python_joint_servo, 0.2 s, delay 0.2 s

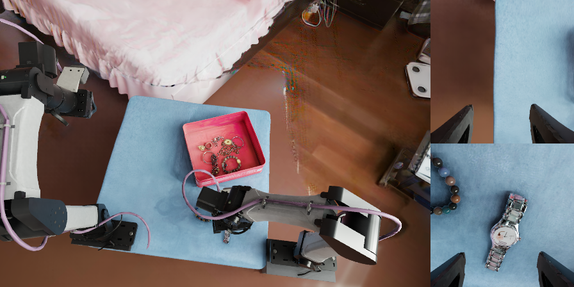R joints 74 89 47 -47 -1 61, 64 -75 51, -1 2 -100, 23 -97 -2, 56. L joints 14 76 89 -78 6 11, 280 362 296, 43 0 -90, 3 -100 2, 45. Camera -104 -30 908, 46 3 -89, 11 -99 2
right.servo_j([1.295, 1.557, 0.826, -0.820, -0.013, 1.065])
right.gripper.move(0.056)
left.servo_j([0.245, 1.330, 1.554, -1.363, 0.103, 0.183])
left.gripper.move(0.045)

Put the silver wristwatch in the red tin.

right.servo_j([1.299, 1.561, 0.817, -0.833, -0.005, 1.065])
left.servo_j([0.242, 1.280, 1.564, -1.373, 0.121, 0.182])
